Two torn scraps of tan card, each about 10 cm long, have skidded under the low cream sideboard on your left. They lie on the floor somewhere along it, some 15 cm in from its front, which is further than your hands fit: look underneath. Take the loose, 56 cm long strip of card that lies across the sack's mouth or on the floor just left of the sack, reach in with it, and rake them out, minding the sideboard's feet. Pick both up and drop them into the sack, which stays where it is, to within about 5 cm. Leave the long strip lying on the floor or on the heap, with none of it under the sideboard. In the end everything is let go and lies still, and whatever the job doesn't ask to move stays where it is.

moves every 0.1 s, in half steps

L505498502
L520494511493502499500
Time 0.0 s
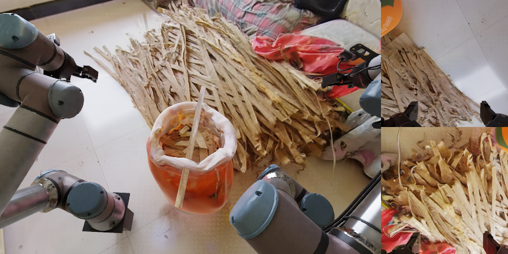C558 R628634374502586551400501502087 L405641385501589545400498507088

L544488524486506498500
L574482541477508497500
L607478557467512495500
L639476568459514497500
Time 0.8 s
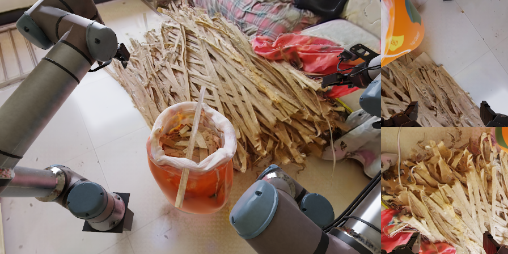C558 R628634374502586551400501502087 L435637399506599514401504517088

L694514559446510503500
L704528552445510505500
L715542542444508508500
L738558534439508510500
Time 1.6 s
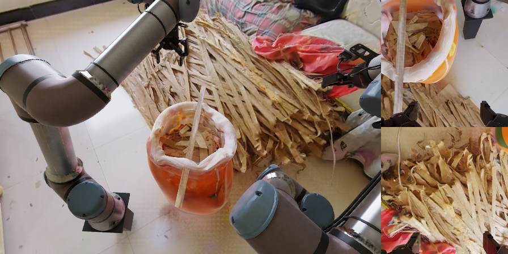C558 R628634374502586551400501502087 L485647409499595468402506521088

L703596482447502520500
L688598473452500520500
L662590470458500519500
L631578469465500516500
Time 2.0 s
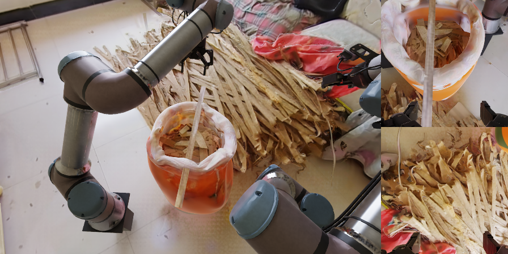C558 R628634374502586551400501502087 L508658407492586450402502520088

L594560475475500512500
L562540481484500507500
L536524488491500504500
L519512494
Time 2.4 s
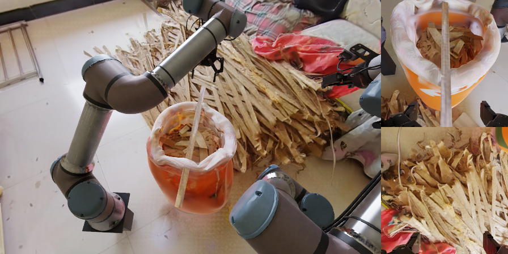C558 R628634374502586551400501502087 L517664404489581443402500520088

L510506498
L505504498
L504502498
hold
hold
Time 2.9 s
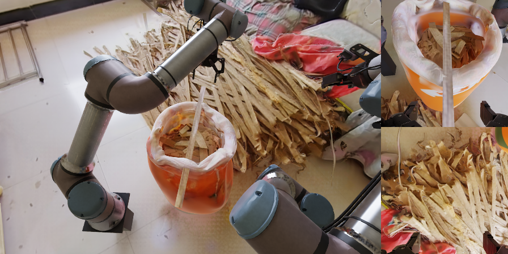C558 R628634374502586551400501502087 L517664404488581443402500520088

L500510491496500502460
L498518486492500502460
L495526480490500502460
L494528477490500502490
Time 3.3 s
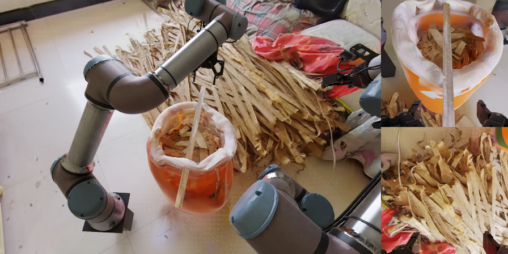C558 R628634374502586551400501502087 L517666402488579441402500520073

L495522480492500502460
L495520480492500502473
L496518482494500501487
L496518482494500501491
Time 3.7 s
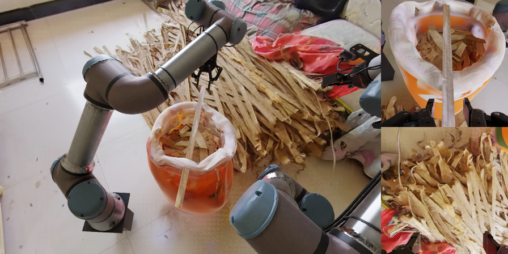C558 R628634374502586551400501502087 L516669400487577438402500520042

L496516482494500501494
L496516482494500501500
L497514484494500501500
L496514486494500501500
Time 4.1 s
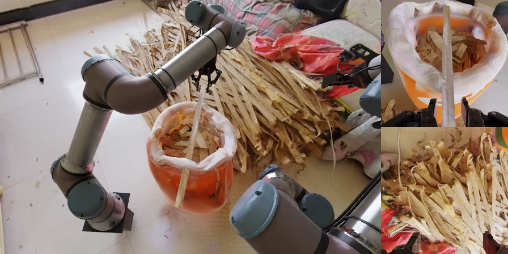C558 R628634374502586551400501502087 L516671398487575436402500520038

L497510488
L498508490
L498508492
L498508492497500499500
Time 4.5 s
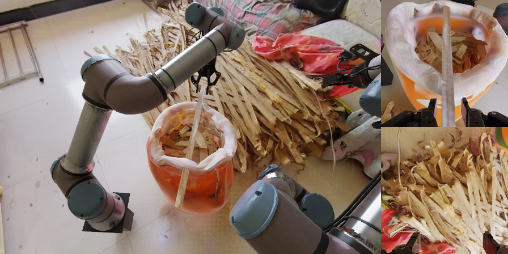C558 R628634374502586551400501502087 L516673397487574434402500520038

L499508494
L499508494
L498508495
L498506496498500501500
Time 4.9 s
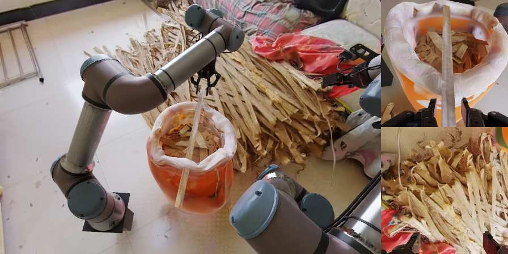C558 R628634374502586551400501502087 L515674396487574434402500520038

L498506496
L498504496
L498506496
L501506497
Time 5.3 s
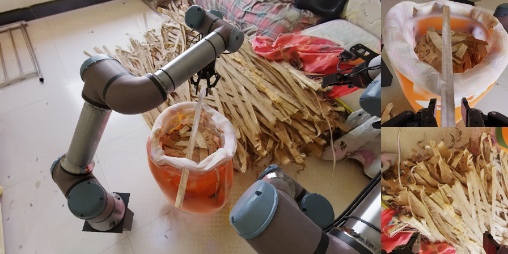C558 R628634374502586551400501502087 L515675396486573433402500520038

L501508497
L502506499
L502508499
L500508500
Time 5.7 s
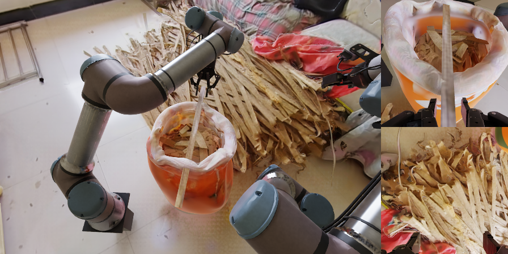C558 R628634374502586551400501502087 L515676396486573433402500520038

L500508500
L499506498
hold
hold
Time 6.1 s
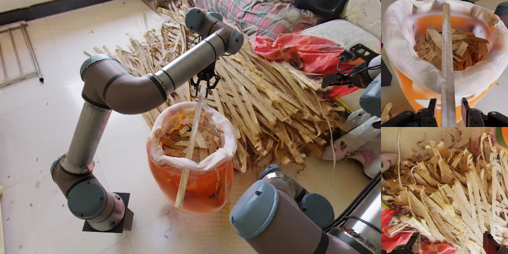C558 R628634374502586551400501502087 L515677396486573433402500520038

hold
hold
hold
L500496500497498484500
L501496502494494468500
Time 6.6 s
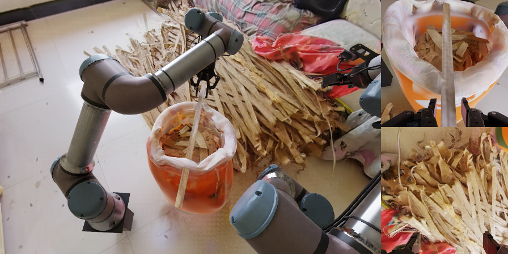C558 R628634374502586551400501502087 L515676396488573433402501520038

L501496502492494468500
L499498503495496474500
L499498503497498484500
L499500503498498492500
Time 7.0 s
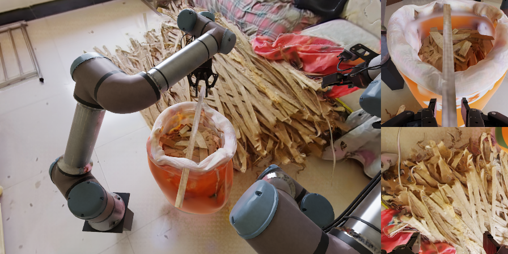C558 R628634374502586551400501502087 L516676396497572431402513518038

hold
hold
hold
hold
hold
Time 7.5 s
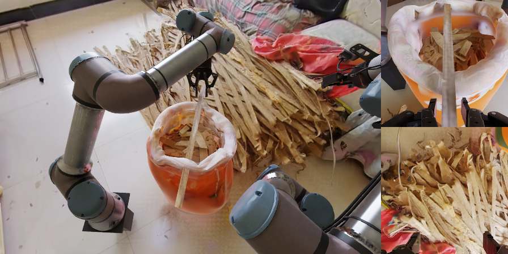C558 R628634374502586551400501502087 L515676396498572431403514517038

L498500501500500500462
L498500501500500500462
L500500500500502500462
hold
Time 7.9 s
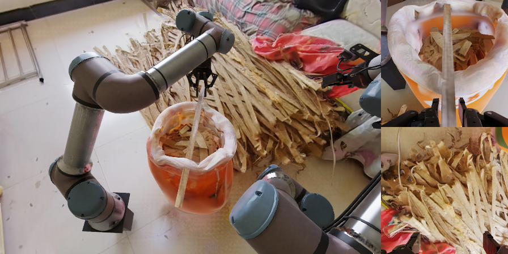C558 R628634374502586551400501502087 L515676396499572431403514517026

L500500500500502500470
L500500500500500500480
L500500500500500500480
L500500500500500500480
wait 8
L500474500
L500446500
L493426503
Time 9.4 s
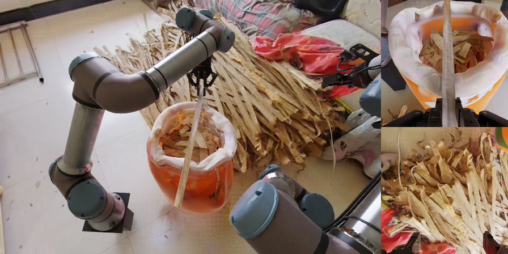C558 R628634374502586551400501502087 L515673396499572431403515517021

L484414507501498502490
L475430512
L465450514501496502490
L461468516501496502490
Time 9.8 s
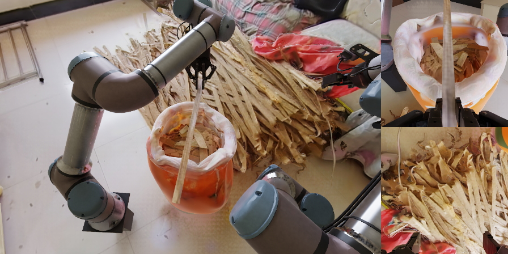C558 R628634374502586551400501502087 L513665397499572431402514516021

L457478517502494504490
L456482518502494504490
L456484518502494504490
L463488515
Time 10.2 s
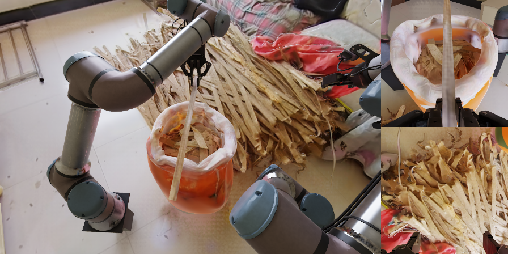C558 R628634374502586551400501502087 L507663399499573431402512514021

L463490515
L461492516503496501490
L459494516
L455494516503494501490
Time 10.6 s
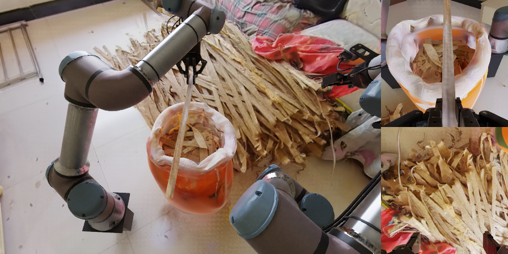C558 R628634374502586551400501502087 L503662401500573432401512513021

L453496517501494502490
L453496517501494502490
L453496517502494504490
L455496516502494504490
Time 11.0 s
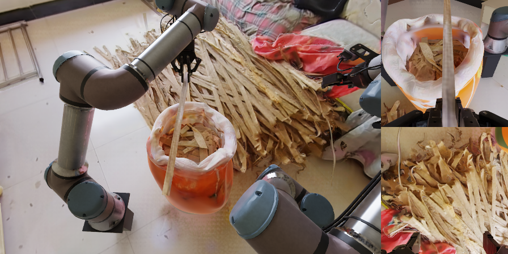C558 R628634374502586551400501502087 L497661403501574432401511510021

L455496516502494504490
L455496516502494504490
L455496516
L453496517501496502490
